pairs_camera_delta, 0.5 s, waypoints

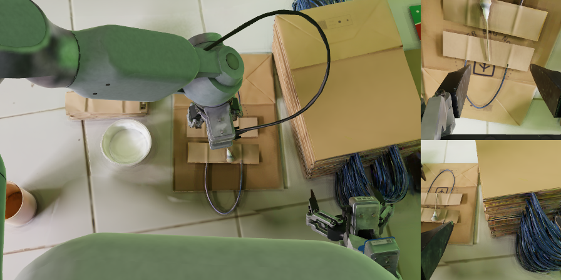R 231 85 991, -6 -59 80, 100 -10 0, 101. L 11 -35 1132, 4 22 97, -98 20 -1, 61. Camera 1196, 0 -27 -96

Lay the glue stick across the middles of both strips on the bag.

L: position x=+1 y=+12 z=-16 rotation rx=+3.2 ry=-3.2 rz=+1.5 grip=+10
